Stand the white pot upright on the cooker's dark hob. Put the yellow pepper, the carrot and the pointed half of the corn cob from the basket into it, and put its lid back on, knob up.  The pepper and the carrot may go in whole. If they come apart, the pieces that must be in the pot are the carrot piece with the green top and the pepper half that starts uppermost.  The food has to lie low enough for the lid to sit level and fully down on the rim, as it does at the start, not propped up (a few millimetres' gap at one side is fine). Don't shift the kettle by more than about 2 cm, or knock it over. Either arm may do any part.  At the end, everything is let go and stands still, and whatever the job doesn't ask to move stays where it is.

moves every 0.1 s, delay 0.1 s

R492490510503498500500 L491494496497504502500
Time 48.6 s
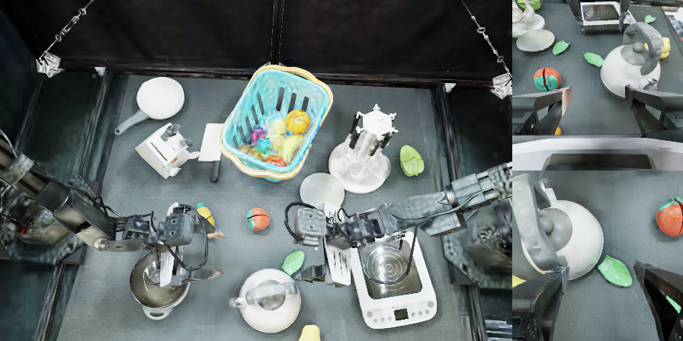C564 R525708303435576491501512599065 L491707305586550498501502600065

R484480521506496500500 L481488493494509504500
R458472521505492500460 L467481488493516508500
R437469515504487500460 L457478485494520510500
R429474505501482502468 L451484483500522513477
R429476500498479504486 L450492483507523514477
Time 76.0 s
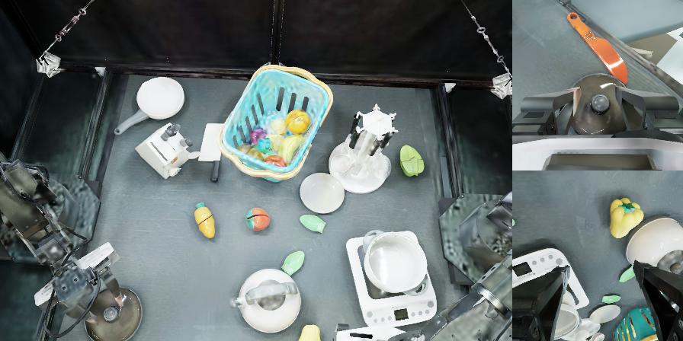C564 R545699265478596517403476510063 L437715278544572446576501565041

R471517487505503511500 L496507504
R481517495502501505500 L496505504
R490510499 L496505504
R493504500 L496505503
R494499502 L496505503
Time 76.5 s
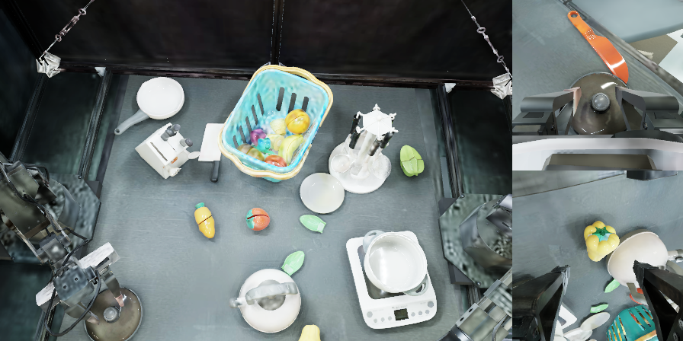C564 R537706260469592524407465512063 L437716278545571446576502565041

R495499501 L496505503
R495498502 L496505504
R495499502 L496505503
R495498501 L496505503
R495499502 L496505504
R495499502 L496505504
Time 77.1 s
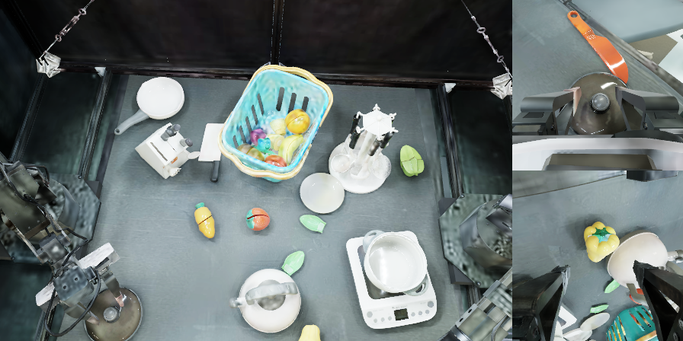C564 R537706260469592524407465512063 L437716278545571446576502565041

R495498502 L496505504
R495498502 L496505504
R495499502 L496505504
R496500501 L498503502
R497499501 L498502502
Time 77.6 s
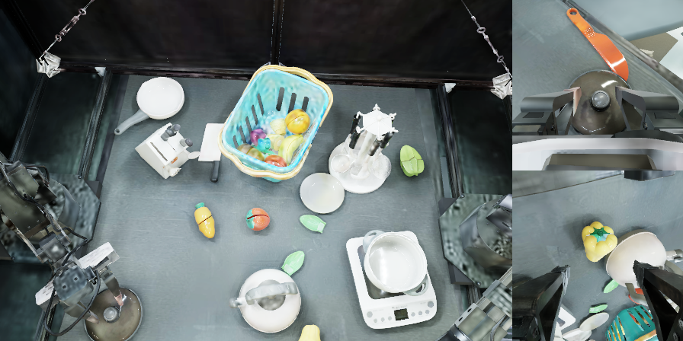C564 R536706260468592524407465512063 L436716279544572446576501565041

L499502501
hold
hold
R496511502501504500500 L498507500500501500500
R493523504501507500500 L496513500
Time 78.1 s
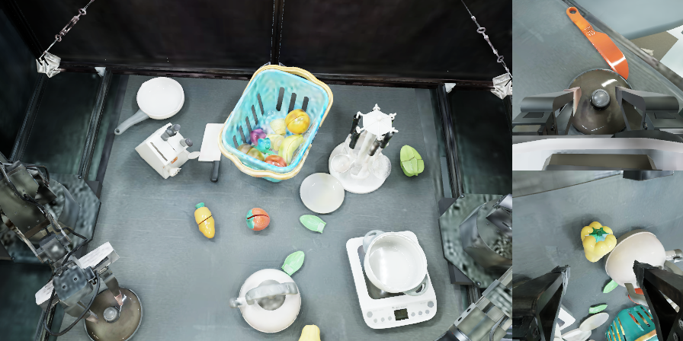C564 R536706260468592524407465513063 L436717279544572447577501564041

R490530505500506500500 L497514499
R489531506500504500500 L498513499
R490527505 L499512500
R492524506 L499512500
R494519505 L499508501
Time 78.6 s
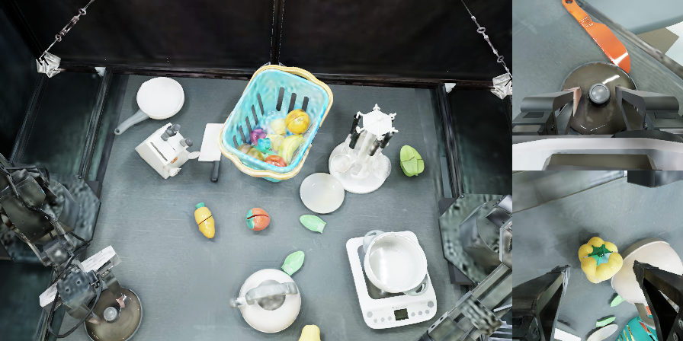C564 R532718262470592527409464519063 L435722279544572447577501564041

R496516505 L499503501
R499510505
R501505503
R502503503501500500494 L499501501
R503503503501500500494
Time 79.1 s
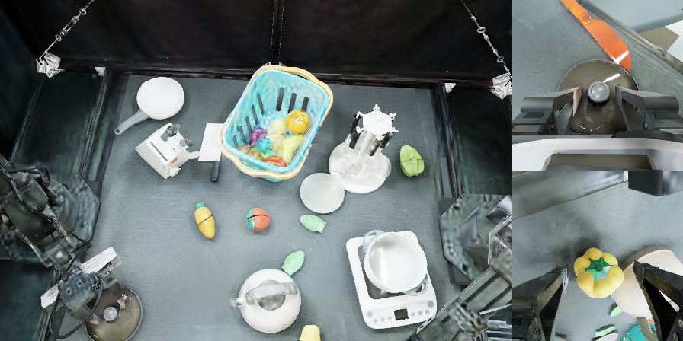C564 R529722263469591526409464519063 L435724279544572446577500563041

R503503503501500499488
R504504503501500499488
R504502502501500499488
R504502503501500499488
R504503502500500499488
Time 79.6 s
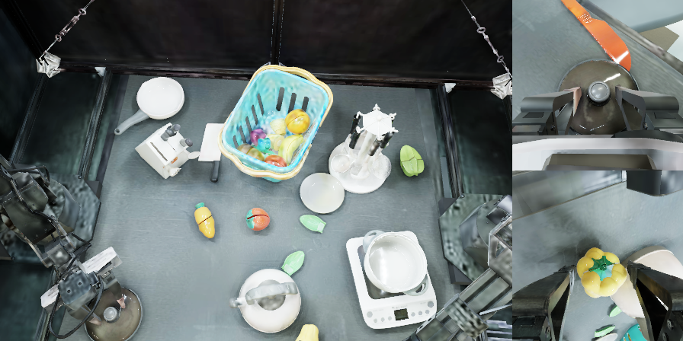C564 R529722263469591526409463519051 L435724279544572446577500563041

R504503502500500499488
R505503502500500499504
R504503503
R508485500
R511467499
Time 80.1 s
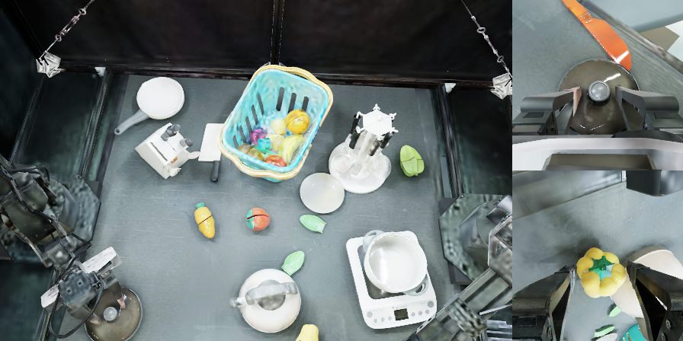C564 R529722263469591527409463519050 L435724279544572446577501564041

R522448511498505497500
R532438521495510496500
R544444537494515494500
R550455550494518491500
R553464557495521490500
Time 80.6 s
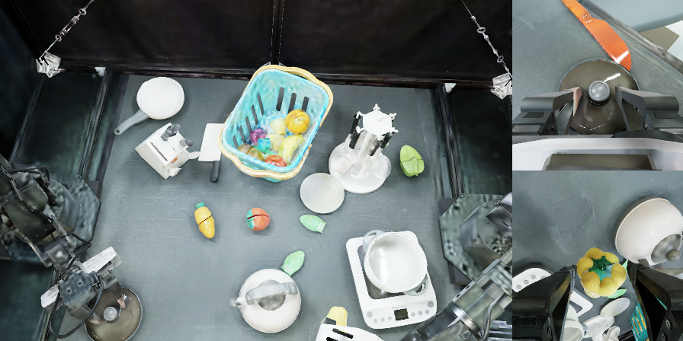C564 R541702271478594526411470533050 L435724279544572446577501564041

R555469558495522490500
R556474558496523489500
R556478557497524488500
R547495547498519491500
R538512537499513493500
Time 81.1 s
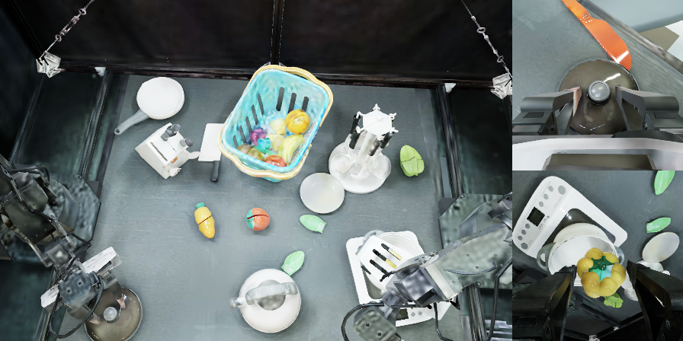C564 R564689295500597523425485564050 L435724279544572446577501564041

R524523520500506495500
R513525509500502497500
R507518503
R505511502
R505507502
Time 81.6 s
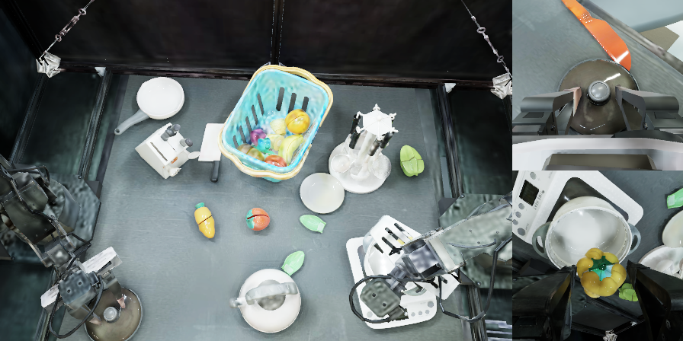C564 R571694302504598521429488570050 L435724279544572446577501564041

R505506502
R505506502
R504506502
R504506502
R505505502
R505505502
R505505502
R505506502
R505505502
R504505501
R503504501
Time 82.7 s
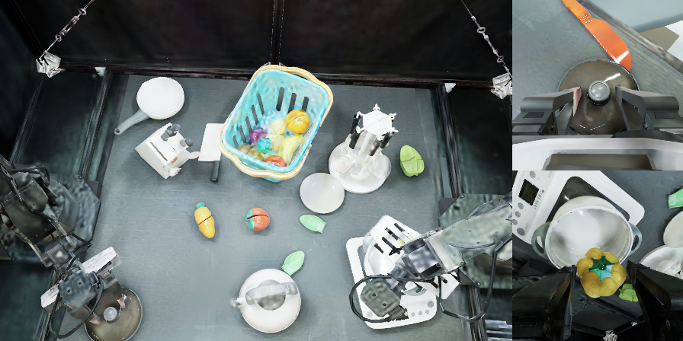C564 R571695302505598521430488570050 L435724279544572446577501564041

R503504501
R503504501
R504504501
R503504501
R503504501
R503504501
R503504501
R503504501
R502503501
R503504501
R503504501
R502514500
R501525498
R501532498
R502535499
R503531500
R503526501
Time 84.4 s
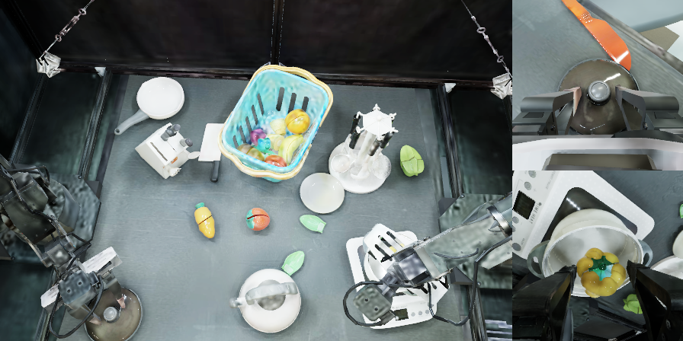C564 R570705301506598521430489571050 L435724279544572446577501564041

R504521501
R504518500
R504512501
R504507501
R504504501501499499514
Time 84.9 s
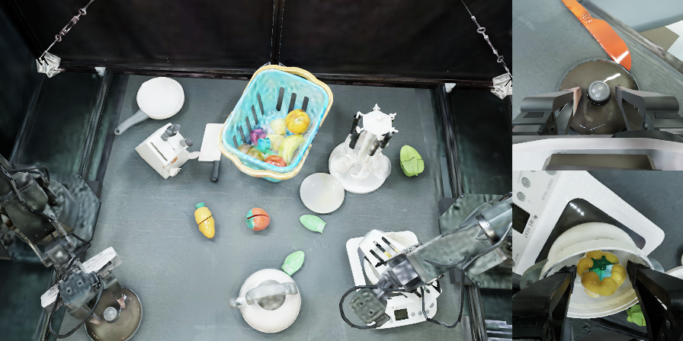C564 R570711301505598521430489571050 L435724279544572446577501564041

R504504501501499498508
R504503500
R504503500
R504504500
R504504500
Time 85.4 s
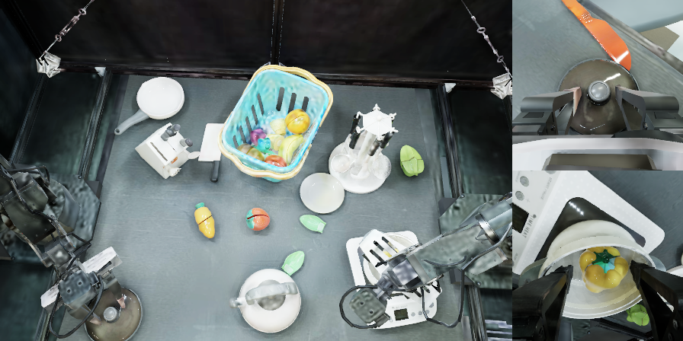C564 R570711301505598521430489570057 L435724279544572446577501564041

R503501503505500503500
R502497505509499508500
R500492506512498512500
R498489506513497513500
R497489508512497511500
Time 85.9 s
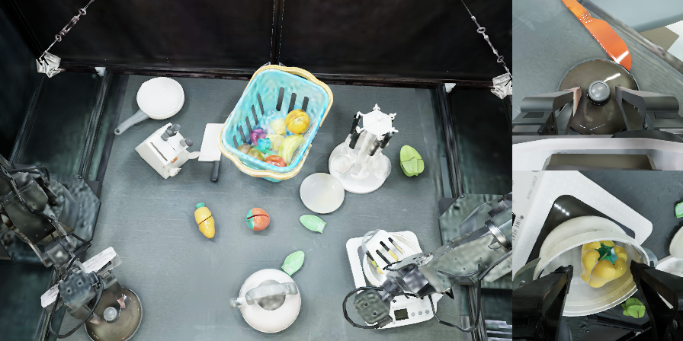C564 R570710303496595532433474570057 L435724279544572446577501564041

R496489508510497508500
R490478508505503506500
R483467505501507506500
R458465507496520510500
R438469512493530514500
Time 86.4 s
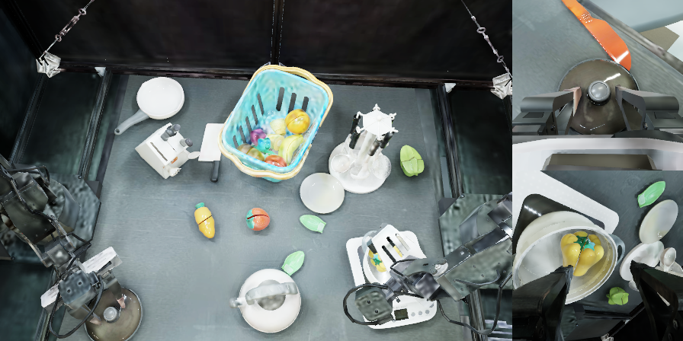C564 R565701306487590541441460570057 L435724279544572446577501564041

R426476516491537515500
R423479515490537515500
R421482514490539516500
R420483514490541516500
R420487514490542516500 L499502500
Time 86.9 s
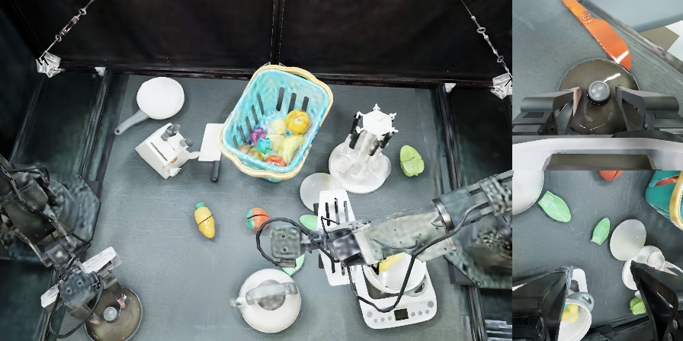C564 R533691313488592536500463593057 L435724279544572446577501564041

R420489515490542517500 L499503499500501500500
R420496515490541516500 L499504498
R421502514490541516500 L499505498
R426516514491539515500 L499503500
R430527513491538514500 L498502501
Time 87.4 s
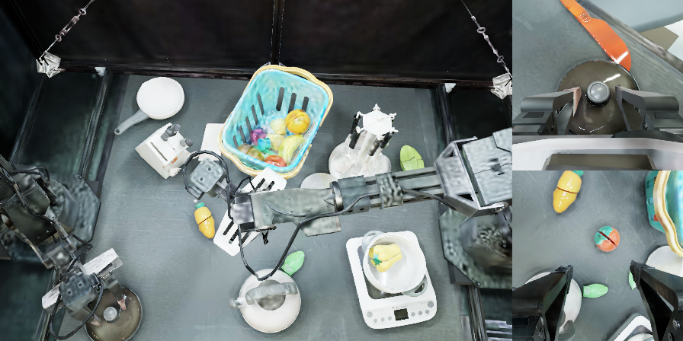C564 R499692321488594532565484574057 L435725278544572446578500563041

R444531512493531513500 L498502501
R456530512494525513500 L497503502
R472523510497514509500 L498502501
R483516509499505505500 L498502501
R491504505500500503500 L498502501
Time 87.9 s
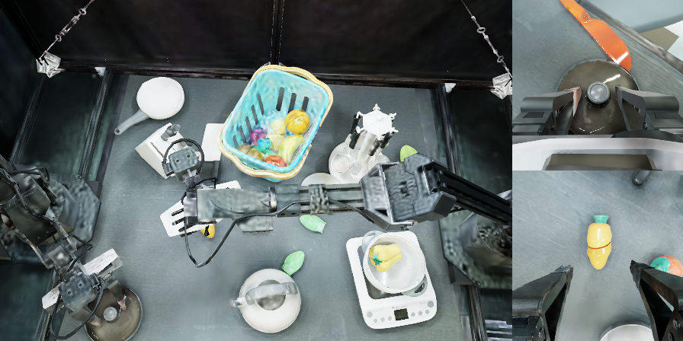C564 R479708326486595529590500543057 L435725278544572446578500563042

R494495503 L498502501
R496491501 L498502501
R496490500 L498502501
R496489500 L498502501
R497490501 L498502501
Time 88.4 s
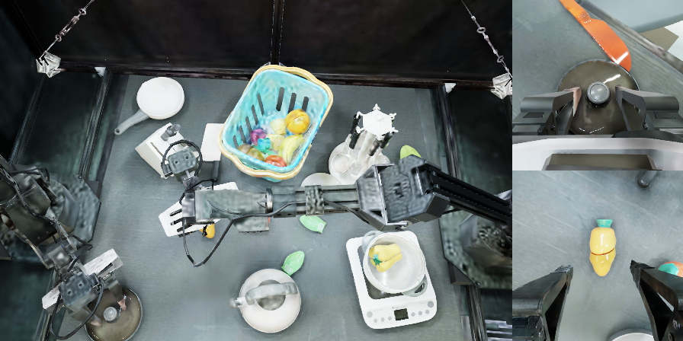C564 R478710327486595529590500543057 L435725278544572446578500563042

R498490500 L498502501
R498490500 L498502501
R497490500 L498502501
R498491501 L498502501
R498490501 L498502501
R498491501 L498502501
R498491500 L498502501
R498490501 L498502501
R498490501 L498502501
R498490501 L498502501
R498491501 L498502501
R498490501 L498502501
R498490500 L498502501
R498491501 L498502501
R498490502 L497503502
R498490501 L498502501
R498491501 L498502501
R498491500 L498502501
R498491500 L498502501
R499503504500503501494 L498501501
R500516506500506500494 L498500501
R498525510500506499492
R497527512501503499495
R495519511
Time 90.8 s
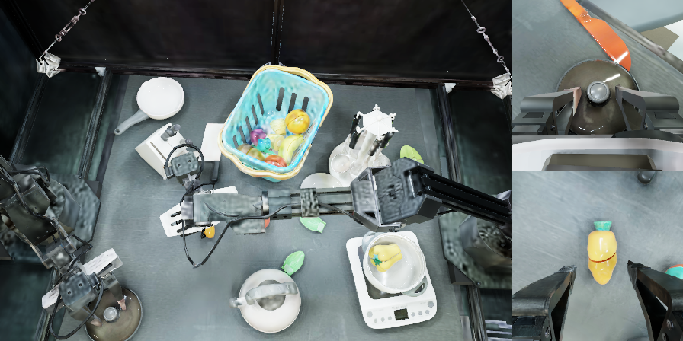C564 R478717328489595529592499538050 L435725278544572446578500563042

R494512509
R495504505
R496498503
R497494501500500502494 L499501500500500501494
R497493503501500502494 L499501500500501501494
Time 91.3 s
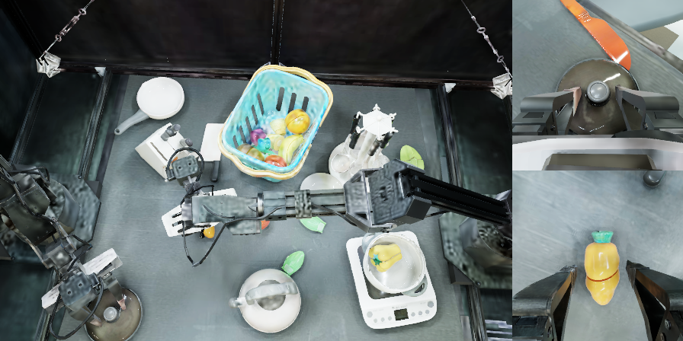C564 R478724330489595530593499538047 L435725279543572446578501563041

R497493502501500502488 L499500500500501500488
R498494502500500502488 L500500501500500500488
R498494502500500502488 L501501501500500500488
R499493502500500501488 L502501501501499500488
R499493501500500501494 L502501502501499500488
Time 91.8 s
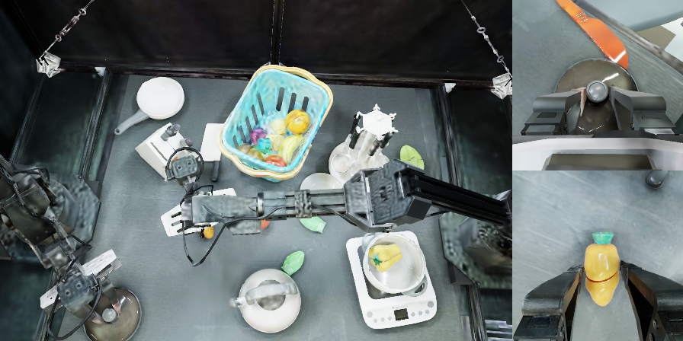C564 R477724331488595530593499538035 L434725278542572445579501562025

R499493501500500501494 L502501502500499500494
R499492501500500501494 L502501502500499500494
R501477499501500502504 L501501502501499500494
R502459496 L501501502501499500504
R522447490498485498500 L502500501
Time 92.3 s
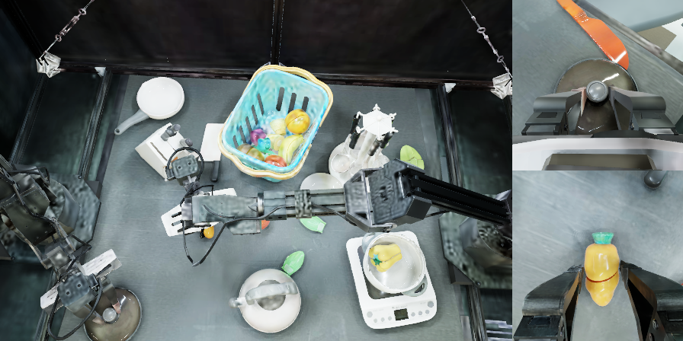C564 R478723331489595530593498537035 L434725278543572445578501562025

R539439484496470494500 L501501502
R554443480495460494500 L501501501
R563452479494457493500
R566463478494455494500 L501501502
R566467478494455495500 L502501501
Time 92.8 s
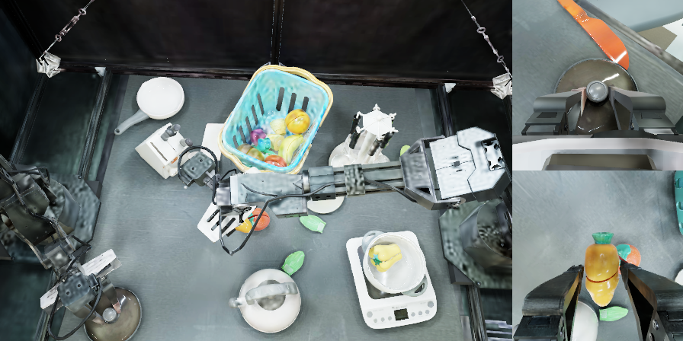C564 R498705324490598518562492578035 L434725278543572445578501562025

R566471478494454497500 L502501501
R567475478494453498500 L501501501
R569477477493452500500 L502500501
R572479476493451501500
R571482476493451503500 L502501501
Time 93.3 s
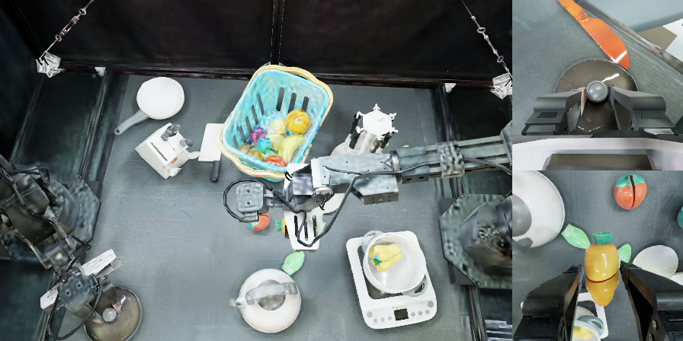C564 R527694316489599500492499600035 L434725278543572445578501562025

R568484477493452504500 L501501501
R568490477493455505500
R570494476493457506500 L501501501
R572501475493457507500 L501501502
R573506475494456508500 L502501502
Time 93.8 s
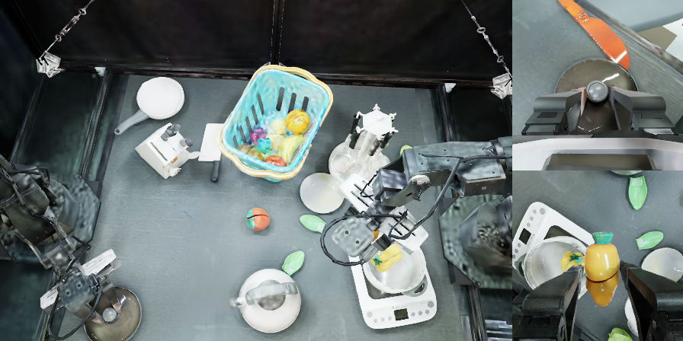C564 R556688306487598483427502568035 L434725278543572445578501562025

R560514479494464507500 L502501501
R547521483495471506500 L502501501
R529525488496484502500 L501501502
R516526492498494499500
R507518495499498498500 L501501502
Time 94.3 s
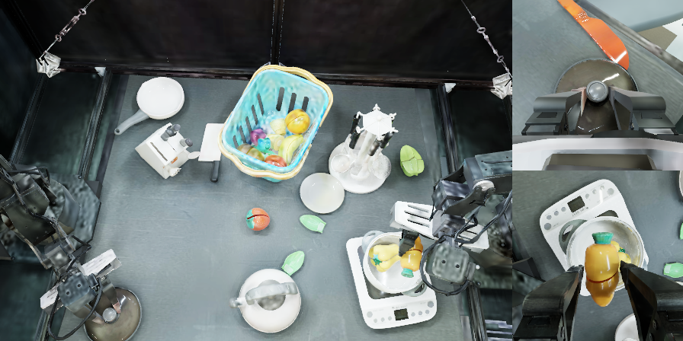C564 R576693300486595472405495530035 L434725278543572445578501562025

R505511495499498498500 L501501501
R505507495499498497500 L502501501
R504506495499498497500 L502501501
R504506496499498497500 L501501502
R504506496499499497500 L501501502
R503506496
R504506496499499497500 L501501502
R504506496499498497500 L502500501
R504506496499499497500 L502501501
R505506496499499497500 L502501501
R504506496499499497500 L502501501
R504506496499499497500 L501501501
R504506496499499497500 L501501502
R504506496499499497500 L501501502
R504507496499499497500
R504506496499499497500 L502501501
R504506496499499497500 L501501501
R504506496499499497500 L502501501
R504506496499499497500 L501501502
R504506496499499497500 L501501501
R504506496499498497500 L502501501
R503505496
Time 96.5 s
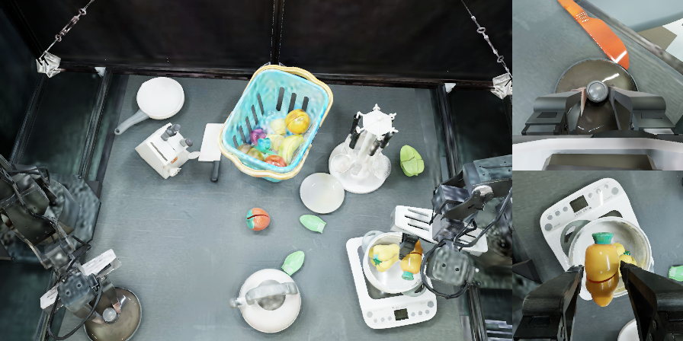C564 R577695299486595471405494529035 L434725278543572445578501562025

R503504497 L501501502
R503504497 L502500501
R503504497 L501501502
R503511496500506498500 L501501501
R502517494499513498500 L502501501
R502523495499514498500
R501525496500512499500 L502501501
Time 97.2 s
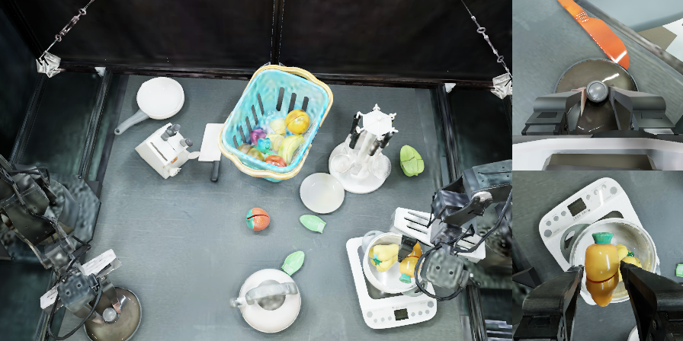C564 R577698298484595472408496539035 L434725278543572445578501562025

R502524497500507499500
R503523498 L501501501
R503520499 L501501502
R503518498
R503512498 L501501501
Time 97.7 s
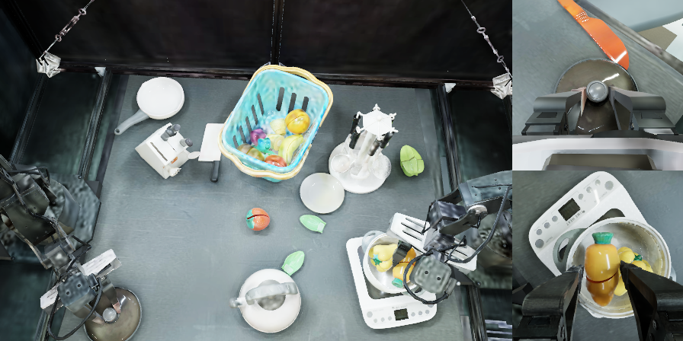C564 R577706298480594474412495547035 L434725278543572445578501562025

R503508498
R503505498500499498514
R503504498500498498507 L502501502
R503504498 L502501502
R503504499
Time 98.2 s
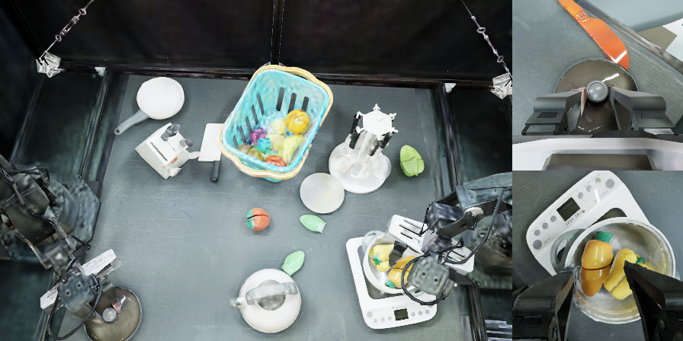C564 R577708298481594474412495547043 L434725278543572445578501562025

R503503498 L501501502
R503503499
R503503498 L502500501
R501486501500500499505 L501501502
R500468503500501498505
R485453519500511496500
R472448535501521494500
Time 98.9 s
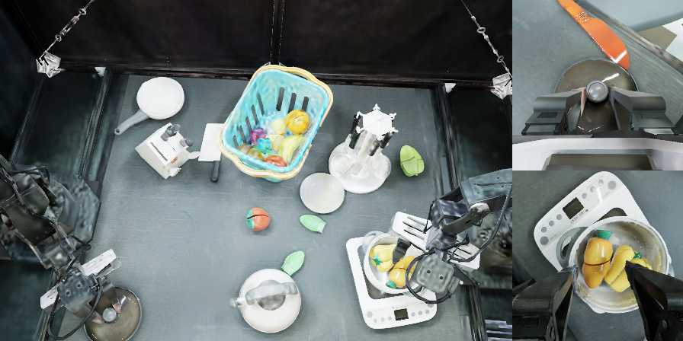C564 R577701299483595474412497547046 L434725278543572445578501562025

R460449547501527493500
R455453549501527493500
R447465548501528494500
R441474547501529494500
R435485545502528495500
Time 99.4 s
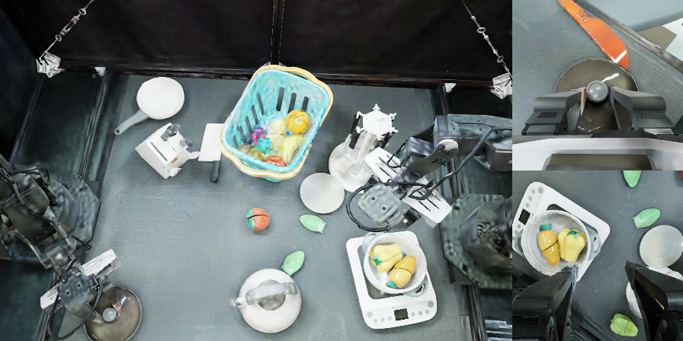C564 R559682318483597482438504579047 L434725278543572445578501562025

R431492544502528496500
R436497551502528497500
R442498558502529498500
R454498568502529498500
R463497574502529499500
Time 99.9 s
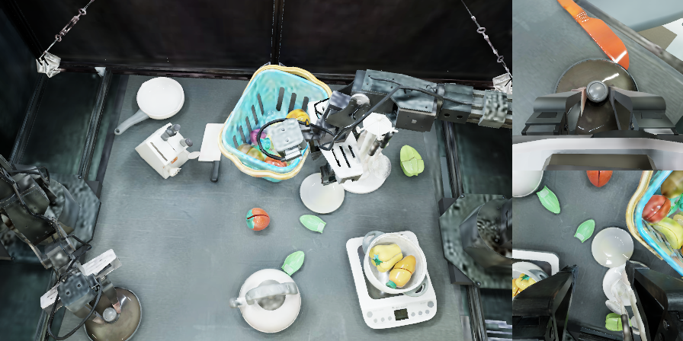C564 R533680341484598492479504598047 L434725278543572445578501562025

R471502578502531500500
R476508579502533501500
R478526566502531502500
R479541553502528503500
R482546535503521503500
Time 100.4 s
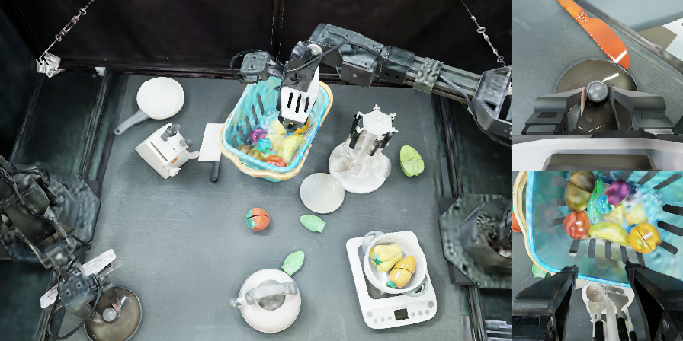C564 R523688372485599502527503596047 L434725278543572445578501562025

R485544522503515503500
R492534511502508502500
R497527505501504501500
R500514502
R501504502
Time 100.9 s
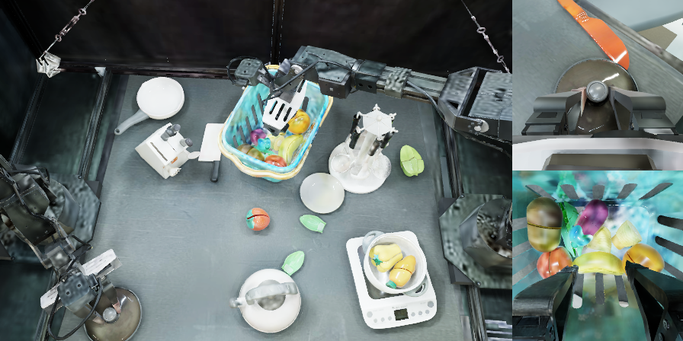C564 R519705379484598507543501590047 L434725278543572445578501562025

R501499501
R500498501
R501498501
R501497501
R501497501
R500497502
R500497502
R501497502
R501496501
R500497501
R500497501
R500497502
R501497501
R500496501
R500496501
R500496502
R500497502
R500496502
R500497502
R501496502
R501497501
R500497501
R500497501
R501508500500508501500
R501518499500516501500
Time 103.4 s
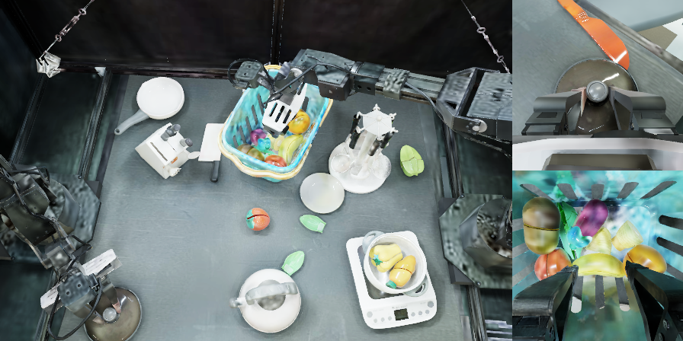C564 R519707379484598507545501589047 L434725278543572445578501562025

R501527498500515500500
R501532497501510499500
R500531495501504499500
R499527494
R498522495
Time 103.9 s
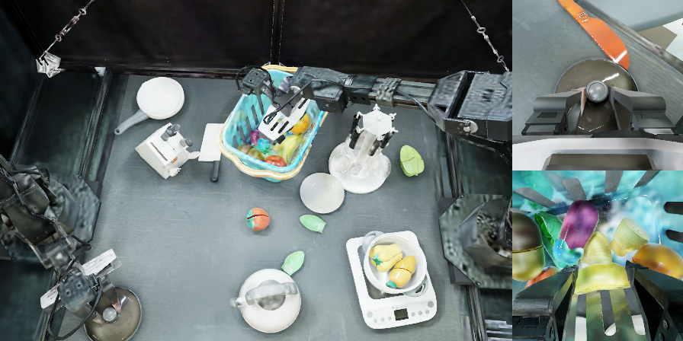C564 R520718379485598511561501580047 L434725278543572445578501562025

R498517497
R499512496
R499507497
R500504498500500500494
R501502498500500500494
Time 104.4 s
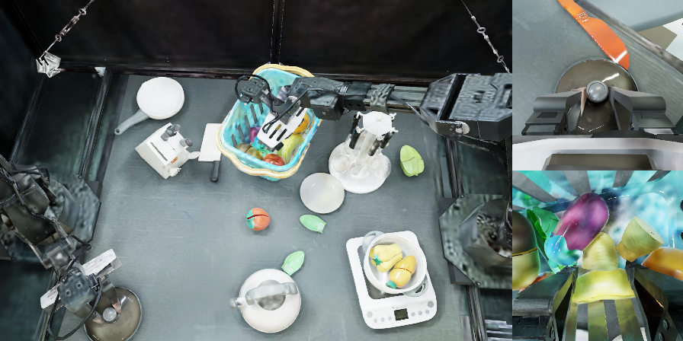C564 R519723379485598511560501580046 L434725278543572445578501562025

R501502498500499500488
R501501498499500499488
R501501498499500499488
R501500498500499500488
R500501498499499500488
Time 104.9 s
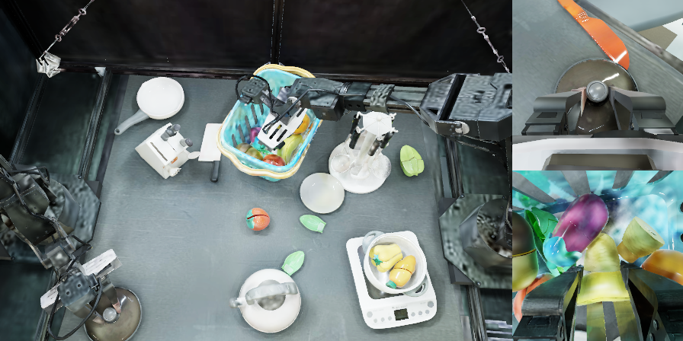C564 R519723379485598511560500580036 L434725278543572445578501562025

R500501498499499500488
R500501498500500500494
R501501498500499499494
R500484498500499499494
R500467498500499499504
